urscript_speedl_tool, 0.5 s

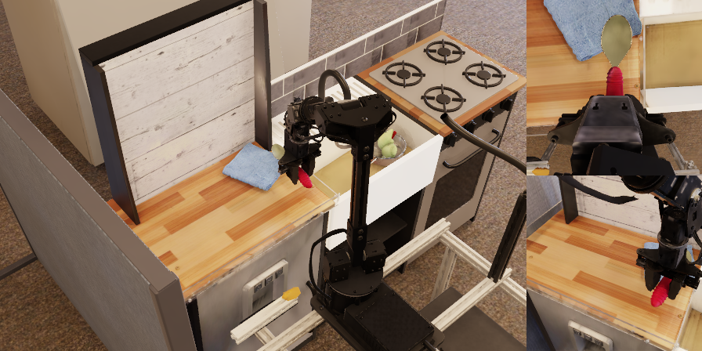R 72 934 944, 0 100 2, 83 -1 56, 23. Camera 1134, 0 71 71, 100 0 0

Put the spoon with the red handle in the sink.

speedl(in_tool([0.019, 0.071, 0.000, -0.04, 0.02, 0.54]), a=5)
rq_move(255)
